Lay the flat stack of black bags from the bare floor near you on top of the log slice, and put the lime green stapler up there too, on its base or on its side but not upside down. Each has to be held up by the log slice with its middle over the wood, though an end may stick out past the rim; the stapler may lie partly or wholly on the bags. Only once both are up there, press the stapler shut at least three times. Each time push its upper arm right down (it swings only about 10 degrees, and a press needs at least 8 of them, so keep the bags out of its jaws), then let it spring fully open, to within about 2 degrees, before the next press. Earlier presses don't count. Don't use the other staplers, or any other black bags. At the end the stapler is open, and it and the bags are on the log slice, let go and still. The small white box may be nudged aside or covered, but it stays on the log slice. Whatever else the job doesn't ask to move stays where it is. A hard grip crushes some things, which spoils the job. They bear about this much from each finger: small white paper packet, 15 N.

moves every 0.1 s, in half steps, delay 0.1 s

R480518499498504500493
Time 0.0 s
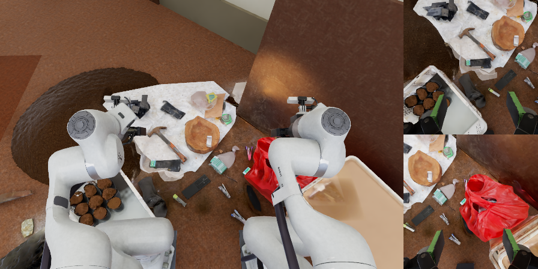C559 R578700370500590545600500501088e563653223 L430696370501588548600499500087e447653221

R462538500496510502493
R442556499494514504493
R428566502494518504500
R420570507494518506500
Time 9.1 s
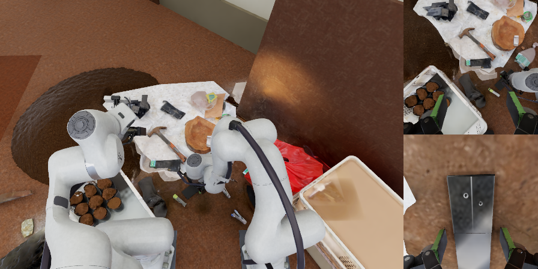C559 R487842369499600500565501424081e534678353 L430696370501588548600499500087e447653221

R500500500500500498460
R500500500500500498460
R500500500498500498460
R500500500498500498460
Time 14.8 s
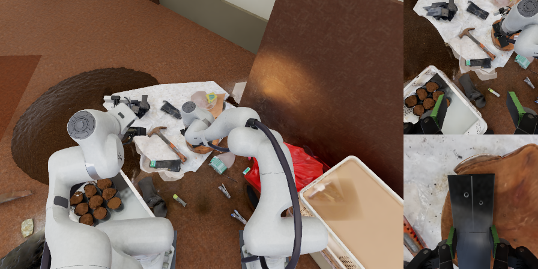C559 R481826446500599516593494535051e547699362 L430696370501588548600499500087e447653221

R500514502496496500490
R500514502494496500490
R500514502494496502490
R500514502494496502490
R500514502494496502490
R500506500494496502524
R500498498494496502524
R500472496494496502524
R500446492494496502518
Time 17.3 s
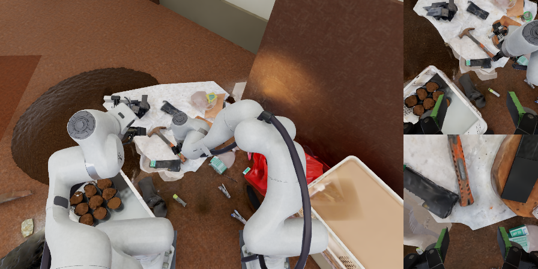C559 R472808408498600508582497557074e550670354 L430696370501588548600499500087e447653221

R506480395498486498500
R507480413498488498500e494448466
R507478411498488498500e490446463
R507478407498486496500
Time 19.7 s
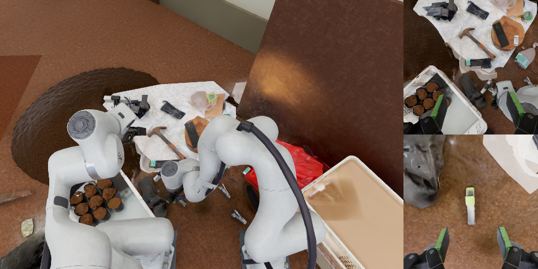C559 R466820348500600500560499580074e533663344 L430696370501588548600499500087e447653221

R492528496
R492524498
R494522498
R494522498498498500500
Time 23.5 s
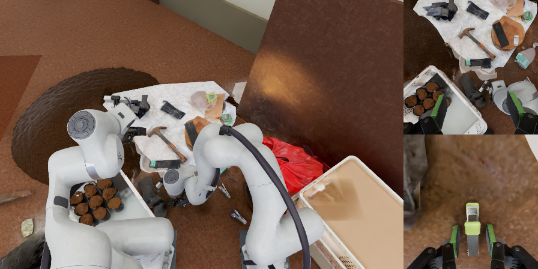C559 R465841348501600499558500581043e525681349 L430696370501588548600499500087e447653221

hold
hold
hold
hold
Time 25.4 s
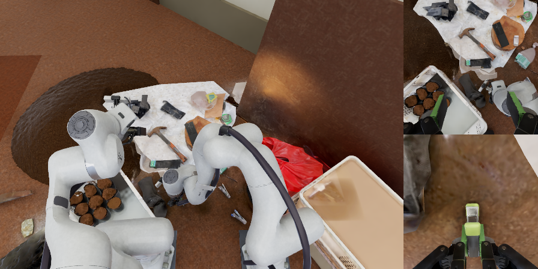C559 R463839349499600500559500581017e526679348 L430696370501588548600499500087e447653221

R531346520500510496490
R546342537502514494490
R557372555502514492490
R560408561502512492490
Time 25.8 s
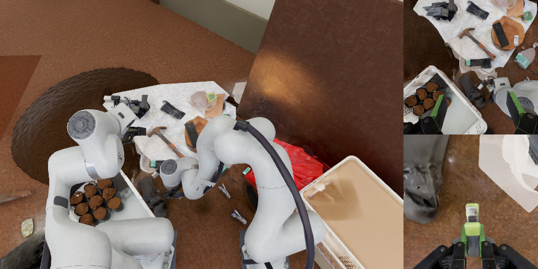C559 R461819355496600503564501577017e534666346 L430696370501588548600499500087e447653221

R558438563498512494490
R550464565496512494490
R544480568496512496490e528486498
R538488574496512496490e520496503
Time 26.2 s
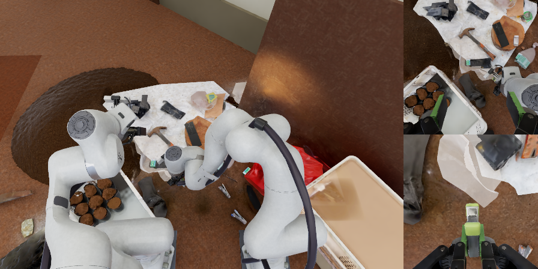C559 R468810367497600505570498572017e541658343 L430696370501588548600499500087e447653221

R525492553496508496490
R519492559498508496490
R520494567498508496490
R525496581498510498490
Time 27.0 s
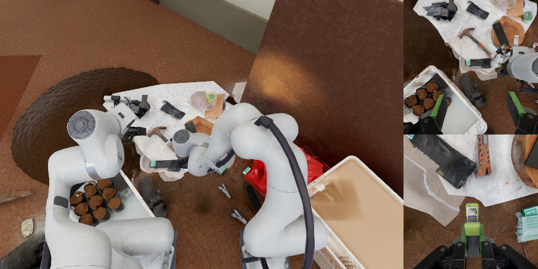C559 R475807389498600510577495563017e546659345 L430696370501588548600499500087e447653221

R511516559492508500490
R512518563492508500490
R514518567492508500490
R517518579492510500490
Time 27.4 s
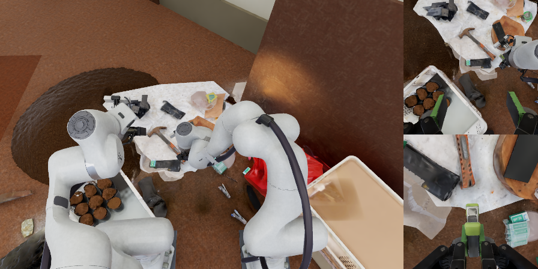C559 R478806400499599511581494559017e548661347 L430696370501588548600499500087e447653221

R511516559492508500490
R512518561492508500490e501536524
R512518565492510502490
R515518579494512500490
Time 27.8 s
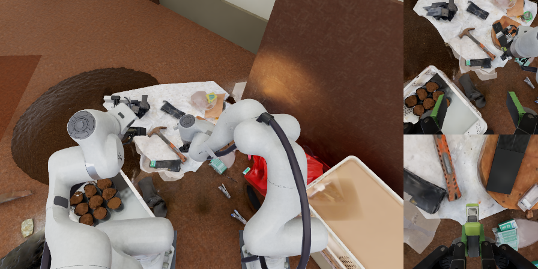C559 R481806411499599512584494554017e549664350 L430696370501588548600499500087e447653221

R509516560494508500490
R510518564492508500490
R510520566492508502490
R515518579492510502490
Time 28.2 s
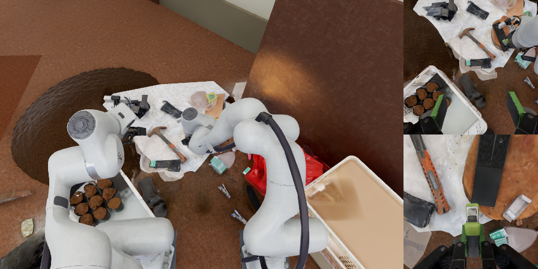C559 R484806422500599514587493549017e550667352 L430696370501588548600499500087e447653221

R512520561492508502490
R512520563492508502490
R512522567492510502490
R515520579492512502490
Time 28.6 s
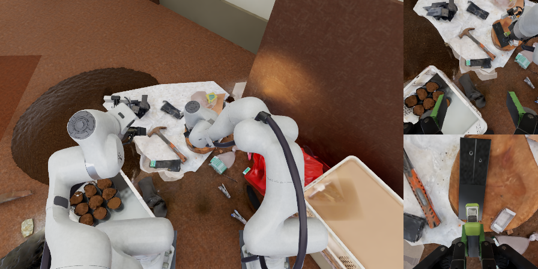C559 R487806433500599516590493544017e550672354 L430696370501588548600499500087e447653221

R510520562492508502490
R508524566492508504490
R510530568492508504490
R513532579492510504490
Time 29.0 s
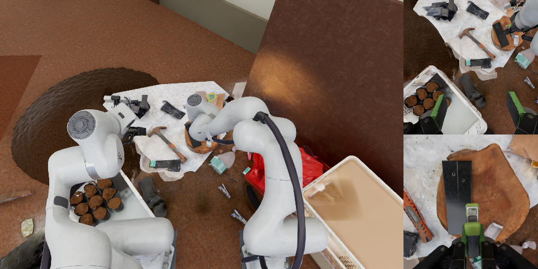C559 R489806444501599517592492538017e550677357 L430696370501588548600499500087e447653221

R507530560492508504490
R503550552490504505490
R500566542490500505490
R498574538490498503490e473592518
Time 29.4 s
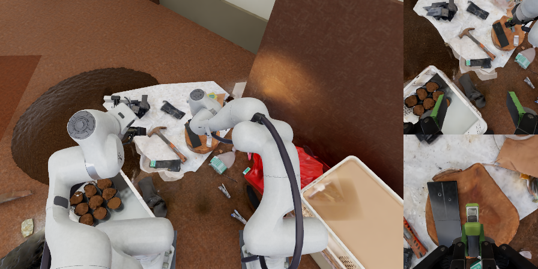C559 R492809454501598518594493534017e550685360 L430696370501588548600499500087e447653221

R496572534490498503490e471592514
R493558524490498503490
R489546515492498502490
R490540507492498502490
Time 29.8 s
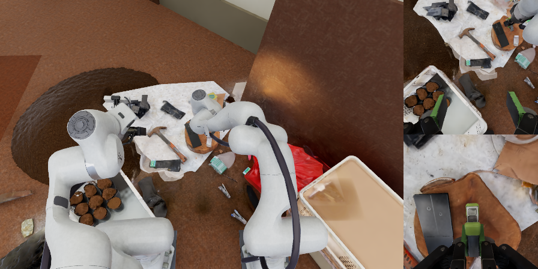C559 R493816459501599517594493534017e548693361 L430696370501588548600499500087e447653221

R492534500492498502490
R494532498490498503490
R494530496490498503490
R496530496490498503490
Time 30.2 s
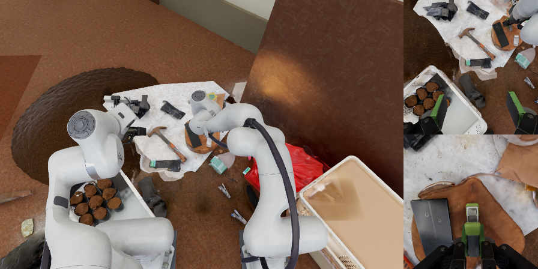C559 R493819460501598517594493534017e547697362 L430696370501588548600499500087e447653221

R494532494492498502490
R494532494492498502490
R494532494492496502490
R494532496492496502490
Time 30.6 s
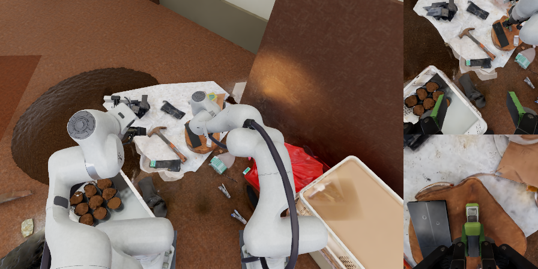C559 R493821460501599517594493534017e547699362 L430696370501588548600499500087e447653221

R494530496492496502490
R494532496492498502490
R494528496492498502490
R494524494492498502490
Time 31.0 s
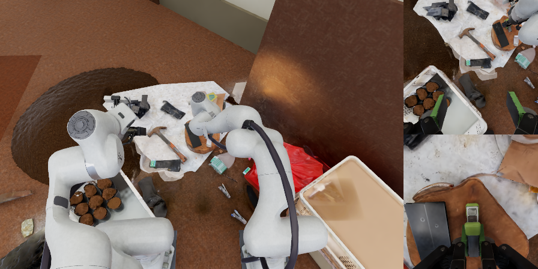C559 R493823460501599517594493534017e547701362 L430696370501588548600499500087e447653221

R494522494492498502490
R494522494492498502490
R494522494492498502490
R494522494492498502490
R494522494494498502490
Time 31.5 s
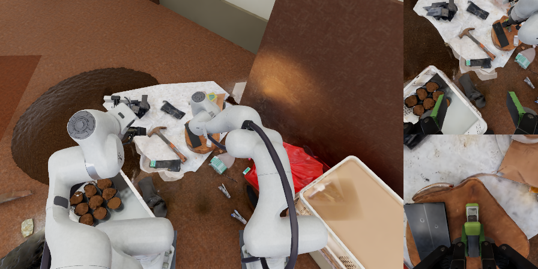C559 R493823460501599516594494534017e546701362 L430696370501588548600499500087e447653221

R496520494
R496520494
R496520494
R496520494
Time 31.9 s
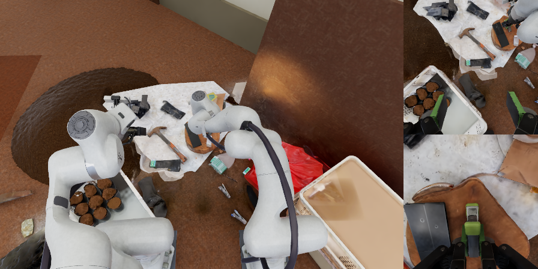C559 R493823461501599514594494534017e546702362 L430696370501588548600499500087e447653221

R498510496498498502518
R500502498498498502518
R500492496498498502518
R498480494498500502509
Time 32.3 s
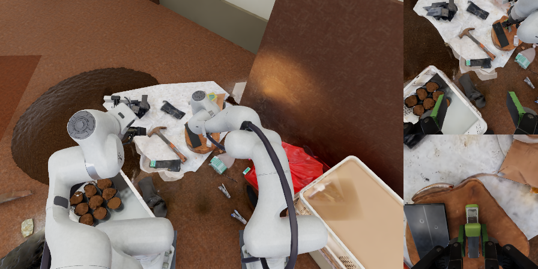C559 R493823461501599514594494535030e546702362 L430696370501588548600499500087e447653221

R498458492
R497438490
R496424498
R496416502
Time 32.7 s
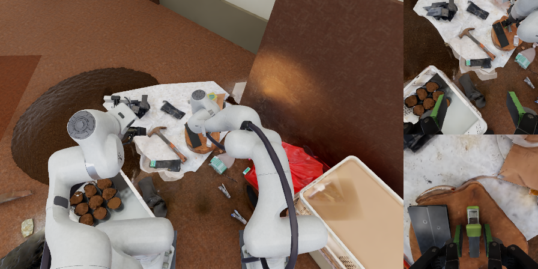C559 R492821462500599515594495535034e545701362 L430696370501588548600499500087e447653221

R500434494
R503454490
R507474486
R507484484
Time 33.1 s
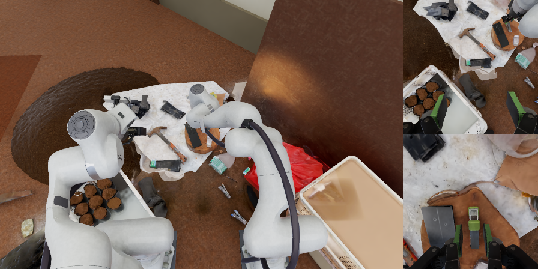C559 R490813464500599516594495534034e545698361 L430696370501588548600499500087e447653221

R507486484
R507486484
R507486484
R507486486
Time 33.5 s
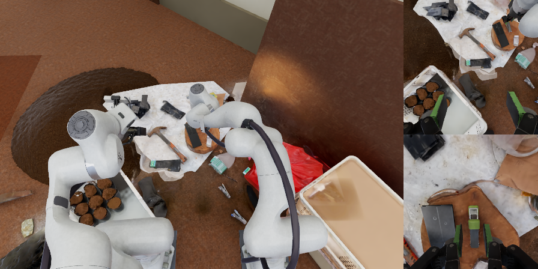C559 R491813463500599515594495534034e545697361 L430696370501588548600499500087e447653221

R507490488
R505494490
R502498494
hold
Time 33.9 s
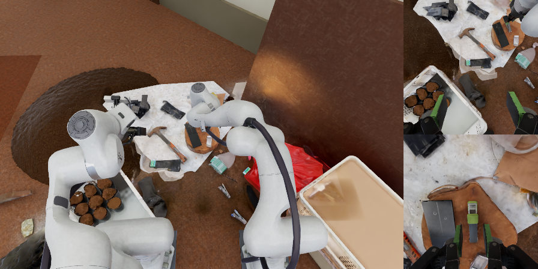C559 R492811462500599513594495535034e547695361 L430696370501588548600499500087e447653221

hold
R498502502
R498502504
R498502504
R498502504
R498502504
R498502504
R498502504
R498502504
R498502504
R498502504
R498502504
R498502504
R500502504500502502466
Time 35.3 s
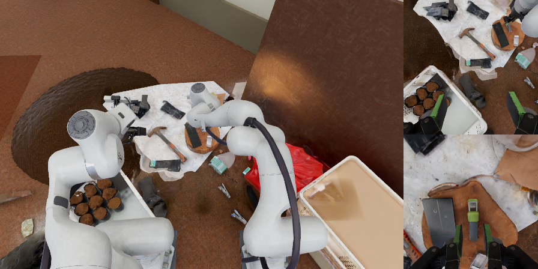C559 R492811461500599513594495535034e547694361 L430696370501588548600499500087e447653221

R500504502500504502466
R502504502500504500468
R502504502500502500484
R500518506
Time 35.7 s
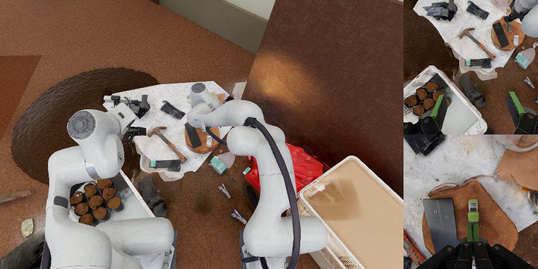C559 R492811461500599513594496535001e547694361 L430696370501588548600499500087e447653221

R501534510
R499544514
R497550518
R495546518
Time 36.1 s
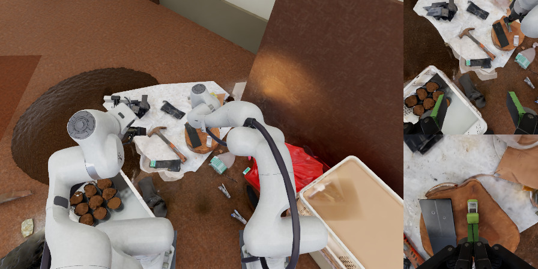C559 R492814461499599512594496534001e547696362 L430696370501588548600499500087e447653221

R493538518
R495536514
R495536514
R497536512
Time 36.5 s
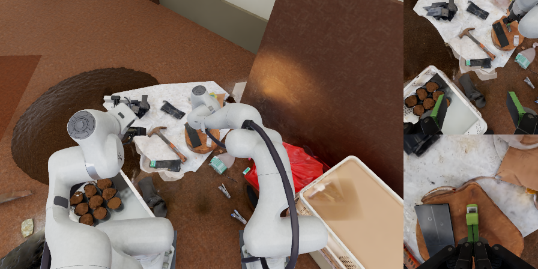C559 R492818462499599512594497533001e546701362 L430696370501588548600499500087e447653221

R497542512
R497546514
R497552514
R497558514
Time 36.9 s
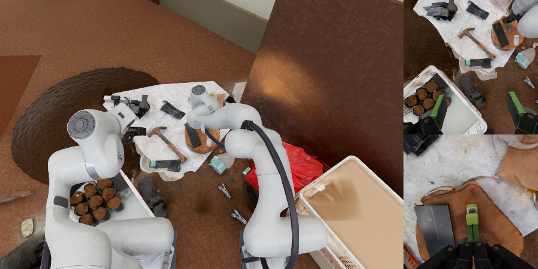C559 R492818462500599512594496533001e546701362 L430696370501588548600499500087e447653221

R497562516
R497562516
R497562516
R497562516506498502500
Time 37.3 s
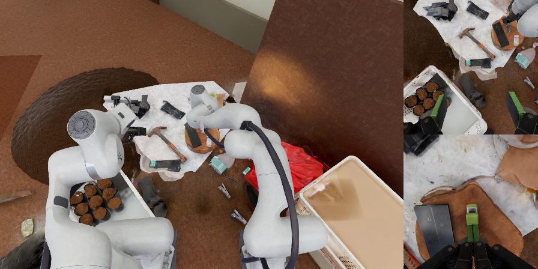C559 R492818462501599511594496533001e545702362 L430696370501588548600499500087e447653221

R497562516506498502500
R497562516506498502500
R497562516506498502500
R497562516506498502500
R497562516506498502500
R502520496506498502500
R507476478506498502500
R506458474506498502500
R506438472
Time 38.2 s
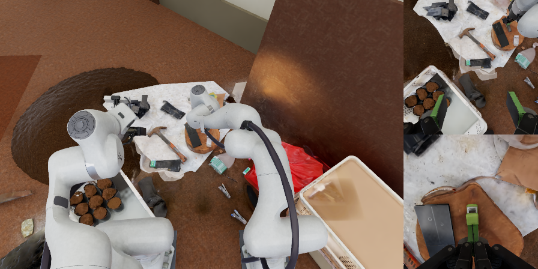C559 R492817462500599512594496533001e545700362 L430696370501588548600499500087e447653221

R505450484
R502470496
R502506500
R502534502
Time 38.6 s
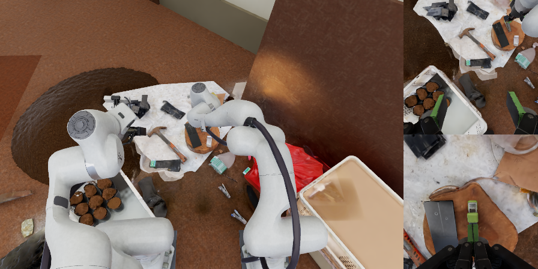C559 R491811462499599514594496534001e547694361 L430696370501588548600499500087e447653221

R502544504
R501548512
R499540516
R497532516
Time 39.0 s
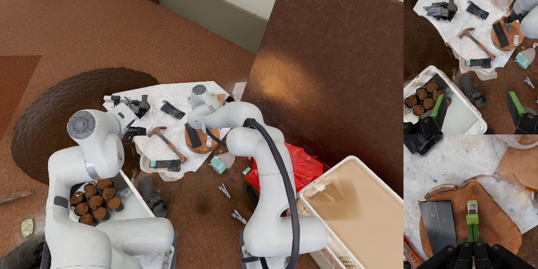C559 R492815462499599513594497533001e547697362 L430696370501588548600499500087e447653221

R497530514
R499530512
R499532512
R499534510
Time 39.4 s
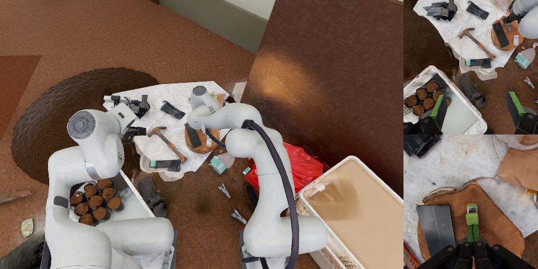C559 R491817463498599513595497532001e546700362 L430696370501588548600499500087e447653221

R499536510
R499542512
R499548512
R499552512
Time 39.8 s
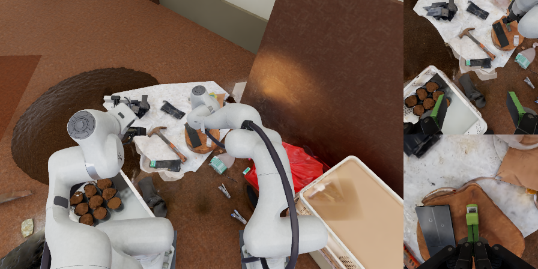C559 R491818463499599513595497532001e546701362 L430696370501588548600499500087e447653221

R504514494
R509476475
R508456473
R510438469
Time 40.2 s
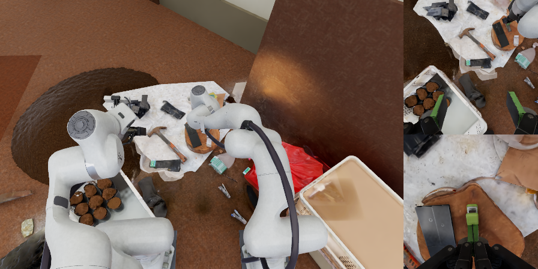C559 R491817462499599513595497532001e546700362 L430696370501588548600499500087e447653221

R505450484
R502472496
R502506500
R502534502
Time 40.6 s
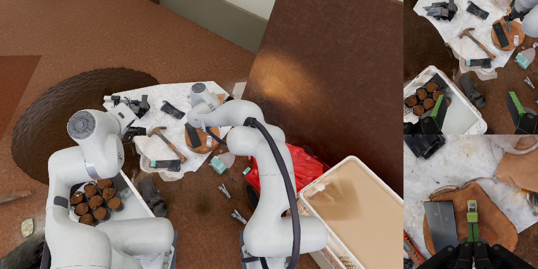C559 R491811462499599515594496534001e547694361 L430696370501588548600499500087e447653221

R500544504
R501548512
R499540514
R497532516
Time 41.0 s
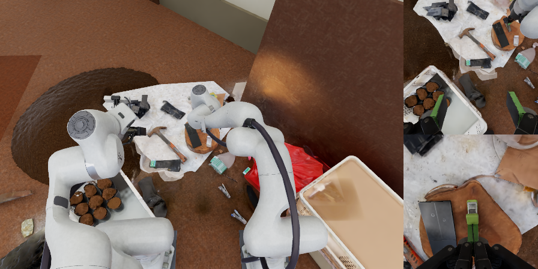C559 R492815462499599513594497533001e547697362 L430696370501588548600499500087e447653221

R497528514
R499530512
R499532512
R499534512
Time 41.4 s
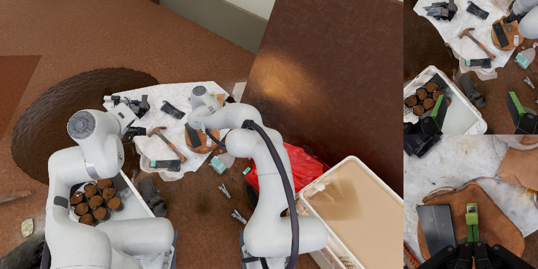C559 R491817462498599513595497532001e546700362 L430696370501588548600499500087e447653221

R499536510
R499542510
R499546512
R499550512
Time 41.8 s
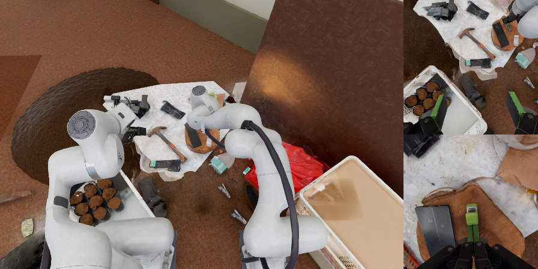C559 R491818463499599513595497532001e546701362 L430696370501588548600499500087e447653221

R504512494
R509476475
R510434465e511400485
R514394457e517366477
